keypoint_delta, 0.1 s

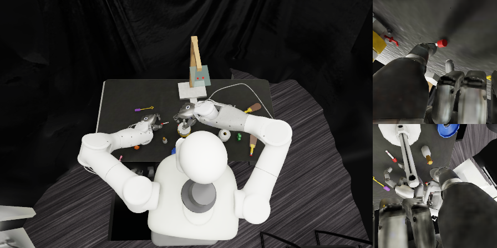R -21 1056 391, -19 97 -17, 72 2 -69, 27, tips -41 -83 199, -38 -116 199, -17 -80 100, 3 -81 93, 21 -87 83. L -162 1240 469, 39 91 13, -32 0 95, 30, tips -35 83 198, -34 122 198, -13 80 100, 8 81 93, 26 87 83. Camera 1275, 1 94 35, 100 -1 0

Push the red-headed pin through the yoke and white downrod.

R500500500497500503503500497t500500500i500500500 L506512499498500504501500496t500501500i500500500
